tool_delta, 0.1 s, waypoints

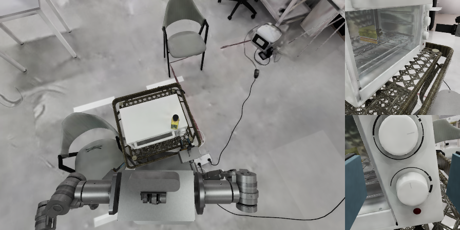R 113 1255 255, -31 -1 95, 93 22 30, 54. L -277 1188 50, 65 6 76, 76 2 -65, 82. Camera 1412, 2 94 34, 100 -2 0

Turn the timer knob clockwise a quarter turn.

R494500505500500482501 L500500500500499500500
